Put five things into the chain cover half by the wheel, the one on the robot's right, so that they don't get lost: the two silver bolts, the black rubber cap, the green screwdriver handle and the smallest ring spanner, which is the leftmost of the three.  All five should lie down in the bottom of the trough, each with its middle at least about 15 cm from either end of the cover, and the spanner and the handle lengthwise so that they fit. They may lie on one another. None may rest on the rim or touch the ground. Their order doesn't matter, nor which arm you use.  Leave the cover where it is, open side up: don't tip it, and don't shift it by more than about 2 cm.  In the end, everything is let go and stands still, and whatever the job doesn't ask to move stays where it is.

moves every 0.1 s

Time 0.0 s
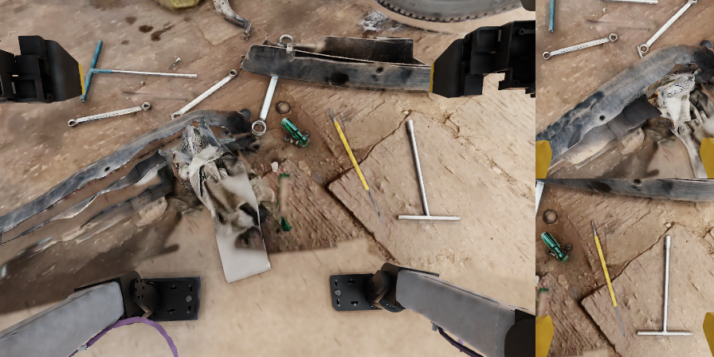C570 R569567312499588548600499503093 L428567307500588548600499503093

R504502509502501500495 L504502501500504501500
R509504518503502500495 L508504503499507501500
R516508535506503501490 L514508505498514503500
R522512549509503501490 L521511508498520504500
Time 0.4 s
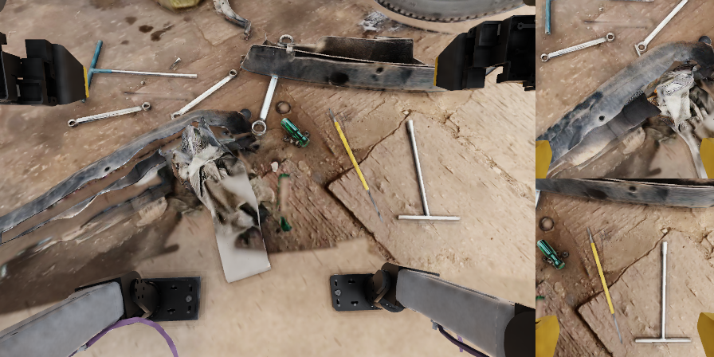C570 R572569316501587550600499501084 L430567308501588547600500497093

R527515563512503501490 L529517512497527505495
R528514572515501501490 L533520515497532506495
R526509571516499500490 L537521517498536506492
R524506565516498500490 L540521518499538506495
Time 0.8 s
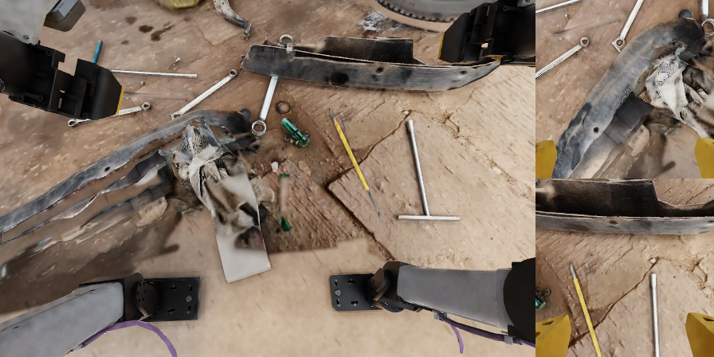C570 R581575335503582557600500496069 L439574311508591541594506467085

R517501551514498500490 L542521517499540505494
R513498540512498500490 L543521517500541505500
R507495526509497500490 L543522517500541504494
R503495517507497500492 L544523516500541504495
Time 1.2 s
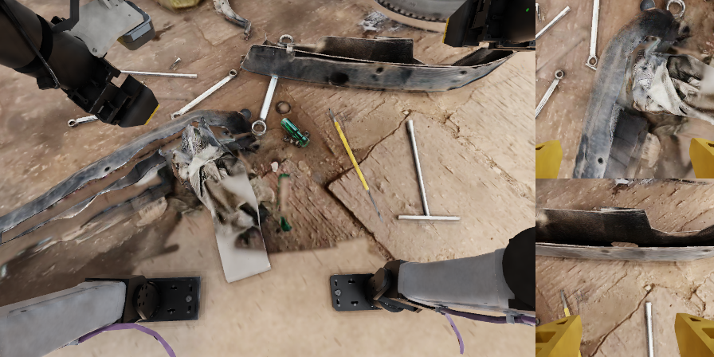C570 R585577345503578563600500496055 L450580316516593534575511434078

R501494510505497500500 L545523516500541503494
R501494508504498500500 L546523515500541503500
R501495507504498500500 L547523515501541502494
R501496506503498500500 L547521516502542501495
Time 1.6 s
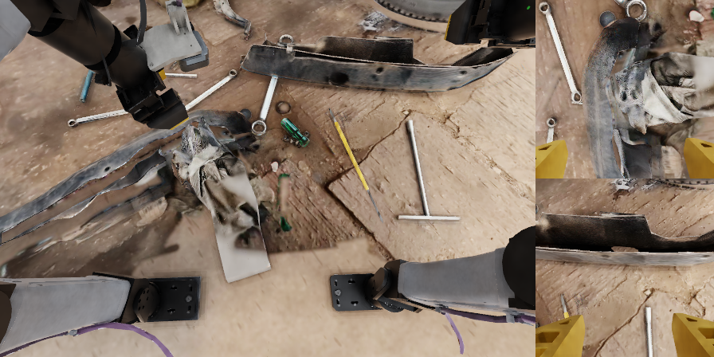C570 R585576346502576565600500497052 L463590320522595523543512411071

R501496506503498500500 L548518517503542500493
R500498504 L549516518503542499500
R500498503 L551515518504542498494
R500498501 L551516516503542498500
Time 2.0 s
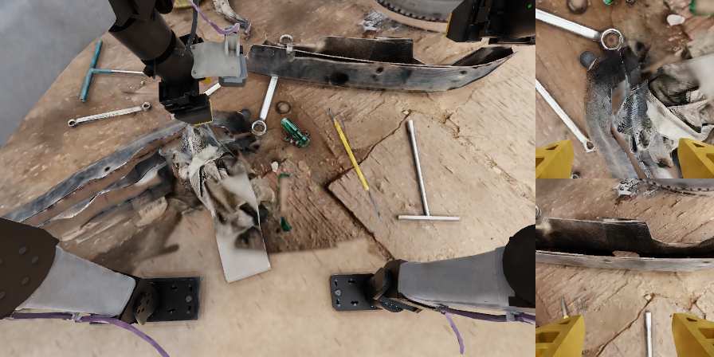C570 R585576347501575566600500498052 L476598326527595514505513401063

L552518514503542498494
L552520514503542497495
L553526512502542496494
L553530512501542496500
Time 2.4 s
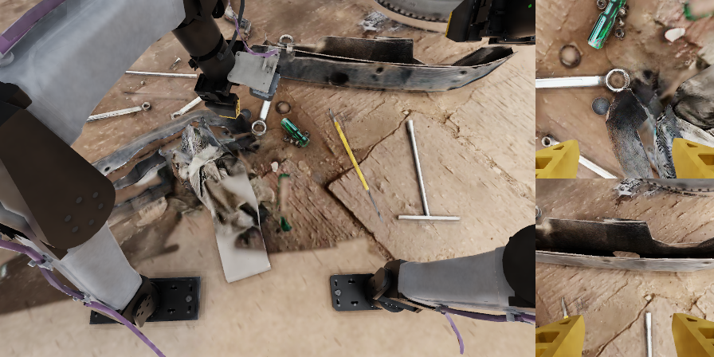C570 R585576347501575566600500499052 L491606333530595505466516407056

L552535510500540496500
L551538509500539495500
L544537504499534495500
L539535501498530495500
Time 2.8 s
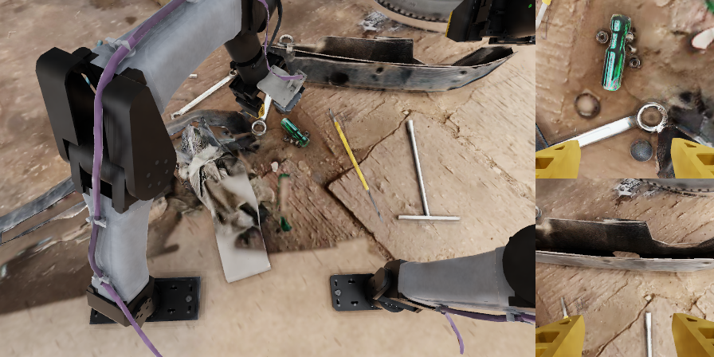C570 R585576347501575566600500499052 L505619339532595498437520425055

L529526497497523496500
L523519494496518496500
L514510489495512497500
L508504486494507498500
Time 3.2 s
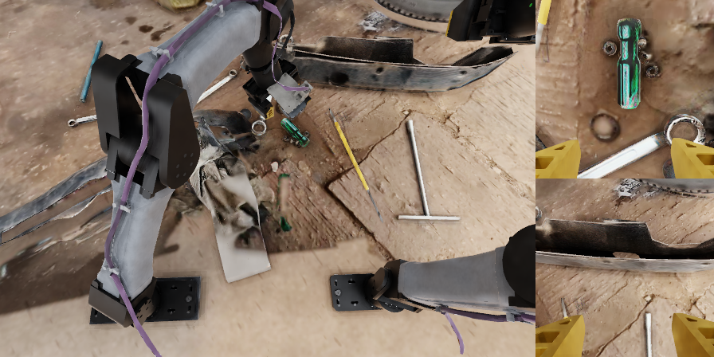C570 R585576347501575566600500499052 L510625342533594496426523436055

L506502484493505499500
L505502484493504499500
L505502484492503499500
L505502484492503499500
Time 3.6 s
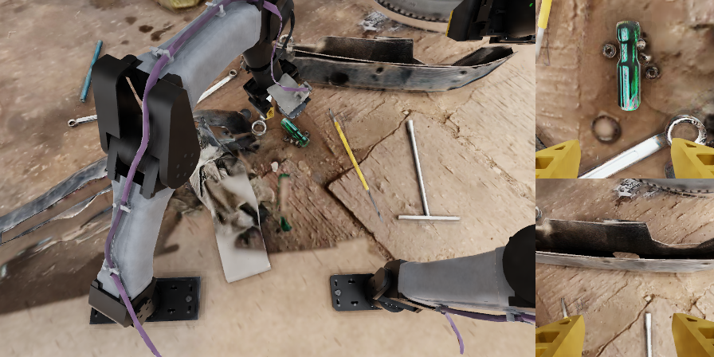C570 R585576347501575566600500499052 L511625342534594495425523438055

L504502485493502499500
L502504487494502500500
L500503491495501501500
L498504495497500501500
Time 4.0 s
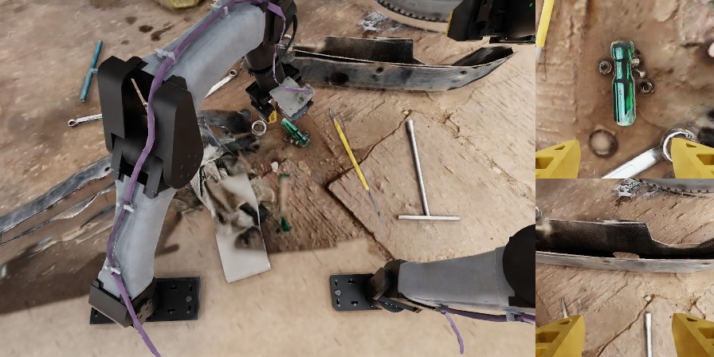C570 R585576347501575566600500499052 L512625339534593489424521438055

L498502499
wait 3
L502507502500496502500
L505514504500492504500
L509525506500486506500
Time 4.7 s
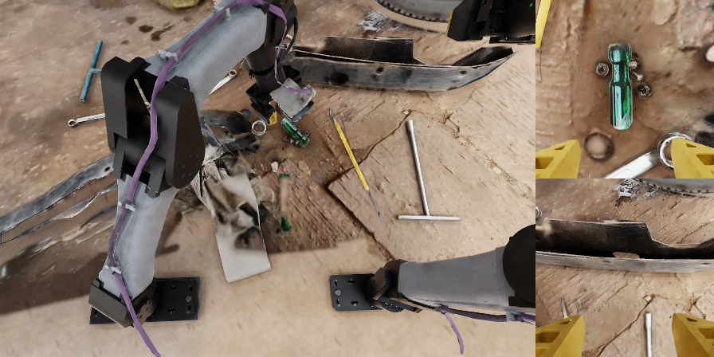C570 R585576347501575566600500499052 L513626338534593488426519436055

L513536509501481509500
L511541512502481509500
L509539515503483508500
L503532516504487506500
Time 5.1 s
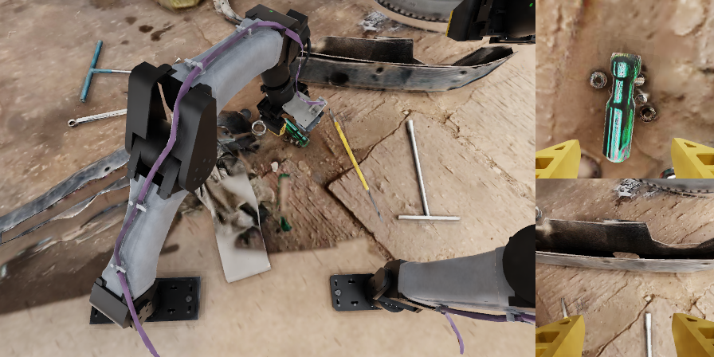C570 R585576347501575566600500499052 L517636337529595489434512426055

L500527516505490504500
L499525513505493503500
L500524512505495503500
L500521512506496502500
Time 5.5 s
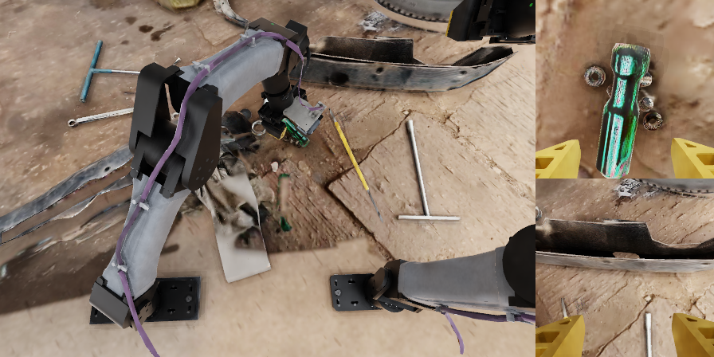C570 R585576347501575566600500499052 L516641338528596491437511423055

L500519512505497502500
L500517510505497502500
L501515511505497502500
L500512510505497502500
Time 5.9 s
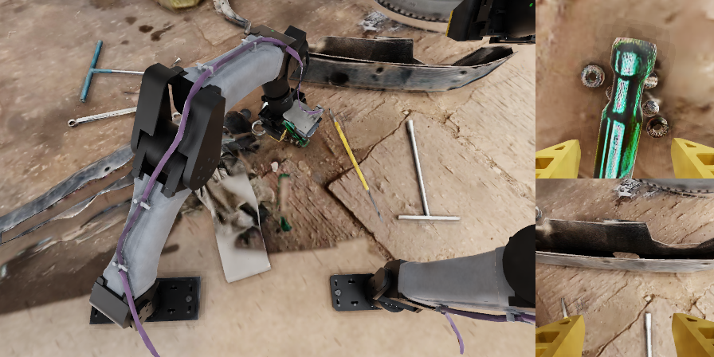C570 R585576347501575566600500499052 L517644339528596491437511423055

L500511509505497502500
L499510508504498502500
L499509508504498502500
L500507509504498502500
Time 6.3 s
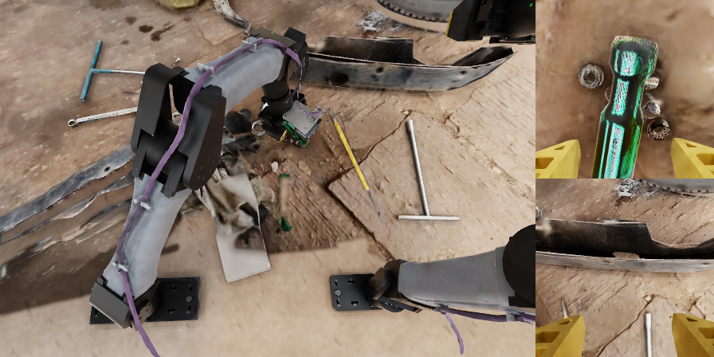C570 R585576347501575566600500499052 L517645339528596492438511423055

L500507509504498502500
L500507507504498502500
L500505505503498501500
L500504503
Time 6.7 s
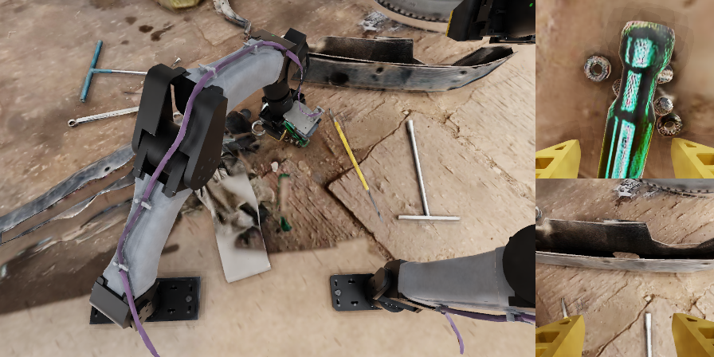C570 R585576347501575566600500499052 L516646340527596495439513422055

L500502501
L499502500
L499502500
L499502500
L499502500
L499502500
L499502500
L499502500
L499502500
L499502500
L499502500500501501495
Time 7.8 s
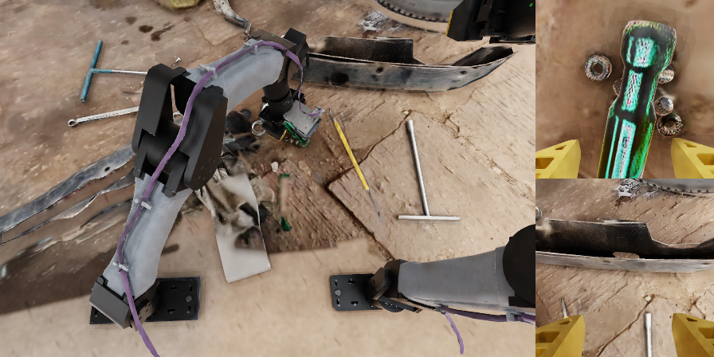C570 R585576347501575566600500499052 L516646340527596495439513422054

L499502500500501501495
L500502500500501500490
L500501500500501500490
L500501500500501500490
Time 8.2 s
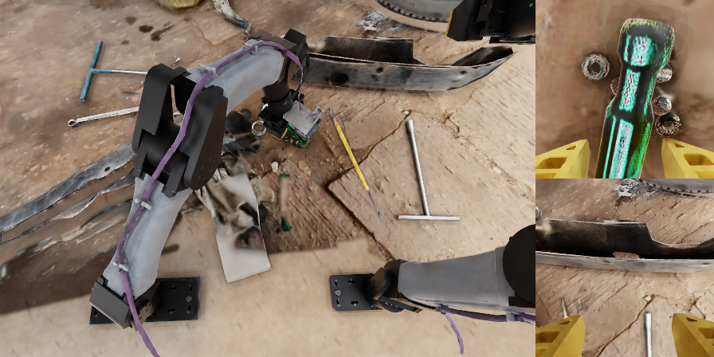C570 R585576347501575566600500499052 L516647340526596495439512421041

L501501500500501500490
L501501500500501500490
L501501500500501500490
L501500500500500500490
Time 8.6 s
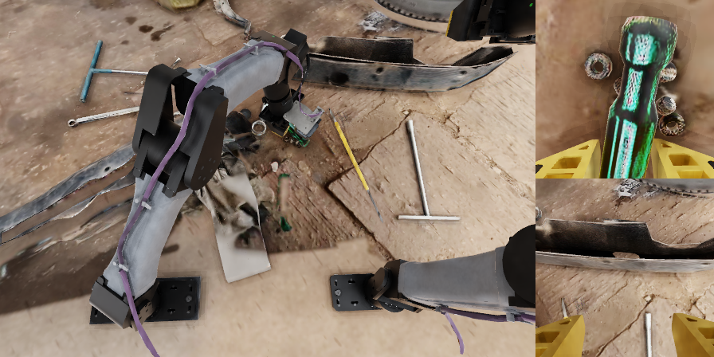C570 R585576347501575566600500499052 L516647341526596496439513422028

L500500499500500500490
L500500499499500500490
L500500499499500500490
L499500498499500500490
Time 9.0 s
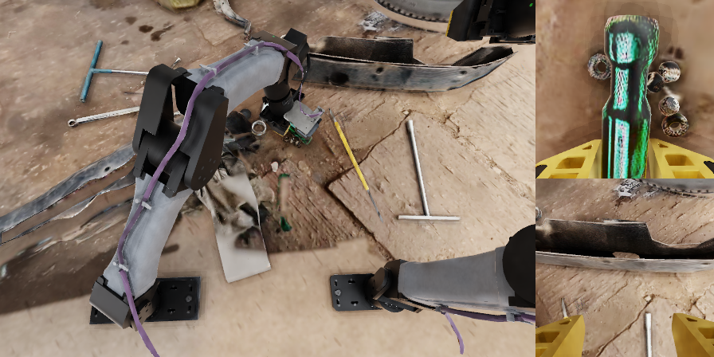C570 R585576347501575566600500499052 L517647341526596497439514422025

L499500498499500500495
L499500498499500500495
L499500498499500500495
L499500498499500500505
R493502495500497502500 L499496498
R486503490500494505500 L499491498
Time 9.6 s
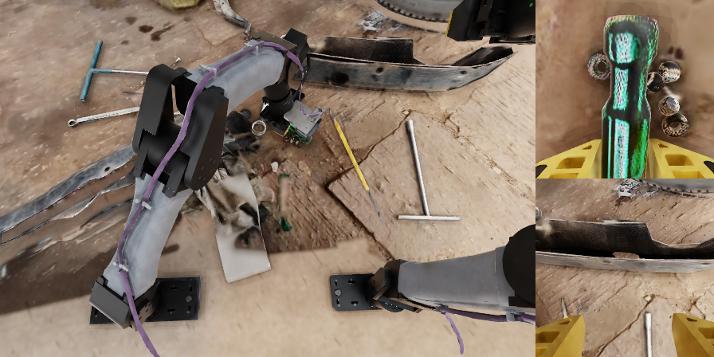C570 R585576347501575566600500499052 L517647341526596497439514422025

R473506481501488510500 L499487498
R461508472502483514500 L499482498
R447506463505477518500 L499471498
R438501459508473521500 L500461499
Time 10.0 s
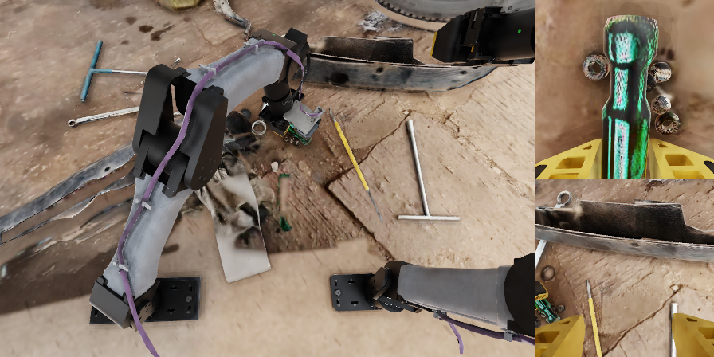C570 R576580339483575564599513511052 L516645340525597495439512422025

R432500457511470524500 L504445499499499497500
R431499459513468526500 L505435496498499495500
R432500463514469526500 L510425487492496488500
R434499467515469525500 L513419478486494483500
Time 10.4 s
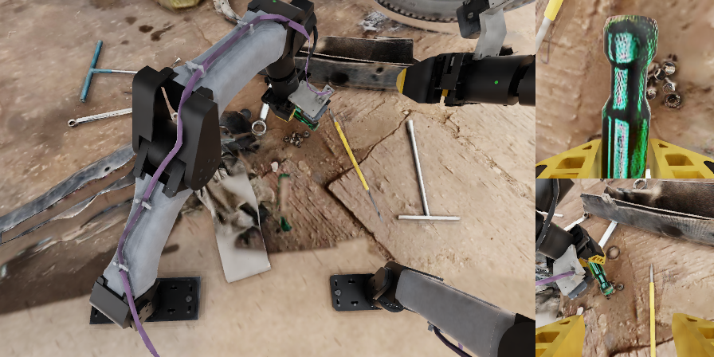C570 R558584325451564559587534535052 L519629342531595496440516421025

R441500479514475520500 L515425473479491477500
R446500491513479516500 L514433471475489473500
R457498500511485511500 L511451470470488472500
R468497504508491508500 L508458475469487471500
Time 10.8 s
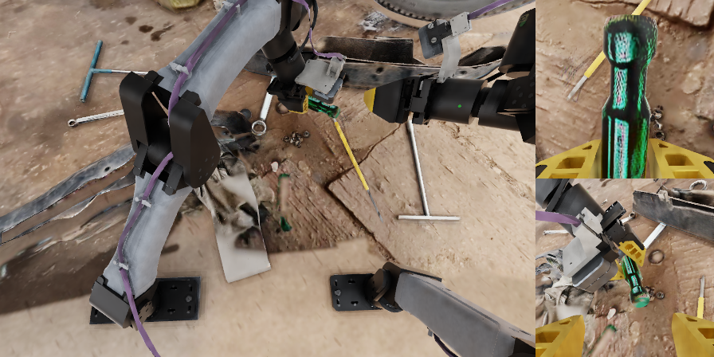C570 R545586323434552554575541552052 L525616335551584481450511414025

R481495502506495506500 L509456480472488470500
R486495500505496505500 L512446485478489468500
R489496497504496504500 L515437493486490468500
R489497495503496504500 L515434498491492469500
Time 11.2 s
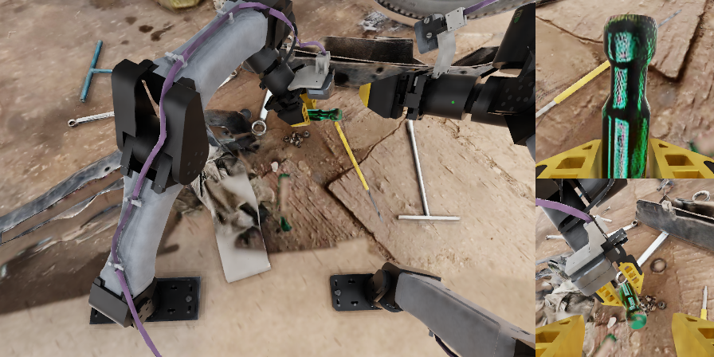C570 R543586324433550555575540553052 L526616329567565465460492409025

R489498494502496504500 L512438502496493474500
R489499493502496504500 L508445502497495478500
R490498494502496503500 L504451503500496483500
R494497497502497502500 L502452504502497486500
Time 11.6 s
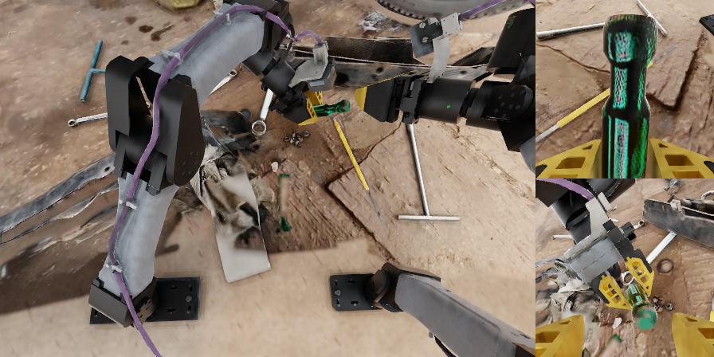C570 R541586323431548554572542556052 L529613328575555463462490408025

R497497499 L500455504504497488500
L499456504504497489500
L498457504504497490500
L498456505505497490500
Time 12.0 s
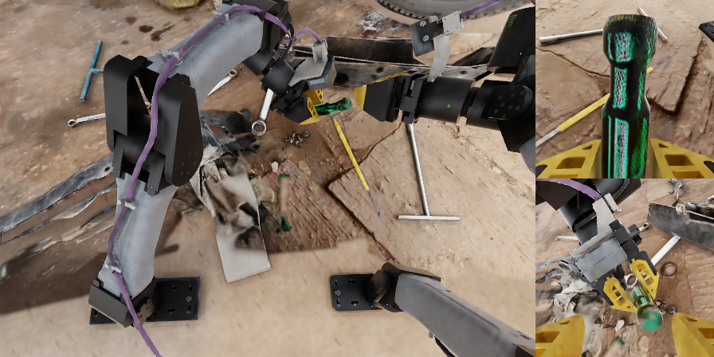C570 R541585323429546554571542557052 L529611328577552464463490408025

L498459504505498491500
L499468502504499493500
L500483500502500496500
L501496499
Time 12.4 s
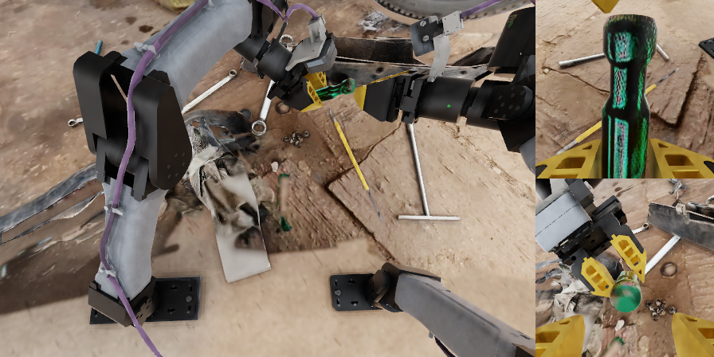C570 R541585323429546554571542557052 L529601329582547467464497407025

L501502500
L501503501
L501503501
L501503501
L501502501
L501502500
L501502500
L501502501
L500502501
L500502501
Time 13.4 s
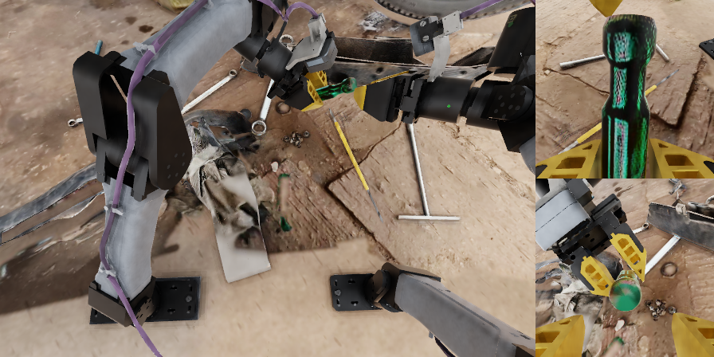C570 R541585323429546554571542557052 L529601329582547467464497407025

L500503500
L500504500
L500504500
R497504503 L499504500
R493507506 L500504500
R490509509 L500504500
R491508513 L500504500
